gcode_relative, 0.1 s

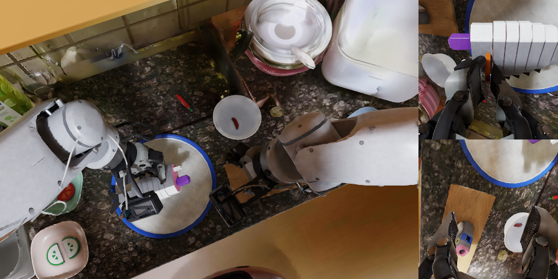R 361 -112 145, 20 38 -90, 91 27 31, 83. L 425 40 140, -20 -41 -89, 10 90 -43, 5. Camera 238 -5 812, 31 -12 -94, -35 -94 0

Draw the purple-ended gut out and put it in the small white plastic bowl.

T1 G91 G1 X2.8 Y6.5 Z3.6 A2.9 B2.0 C-2.2 S83.9
T2 G91 G1 X0.0 Y0.0 Z0.0 A0.0 B0.0 C0.0 S0.0
